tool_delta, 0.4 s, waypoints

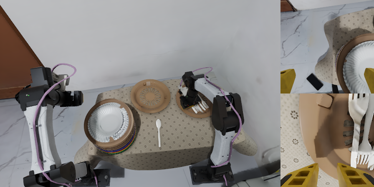R 273 892 492, 1 100 -5, 94 0 34, 26. L -330 625 387, -3 87 50, 100 1 5, 94. Camera 943, -1 83 55, 100 1 0

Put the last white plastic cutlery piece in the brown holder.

R467398490500505522501 L500500500
